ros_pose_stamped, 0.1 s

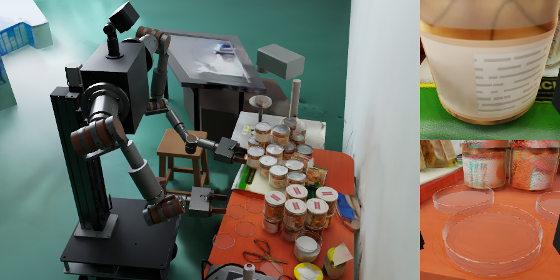R 411 -173 43, 100 3 -6, 3 -100 -1, 72. L 494 157 62, 97 -17 -17, -18 -98 0, 72. Camera 493 -1562 1330, -8 82 -56, 99 10 0
right_pose: {position: {x: 0.4105, y: -0.1732, z: 0.0425}, orientation: {x: -0.729, y: -0.008, z: -0.684, w: 0.012}}
right_gripper: {position: 0.0720}
left_pose: {position: {x: 0.4939, y: 0.1571, z: 0.0616}, orientation: {x: 0.763, y: -0.068, z: 0.640, w: 0.057}}
left_gripper: {position: 0.0720}

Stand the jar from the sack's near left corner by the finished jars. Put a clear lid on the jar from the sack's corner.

left_pose: {position: {x: 0.4942, y: 0.1572, z: 0.0618}, orientation: {x: 0.763, y: -0.068, z: 0.640, w: 0.057}}
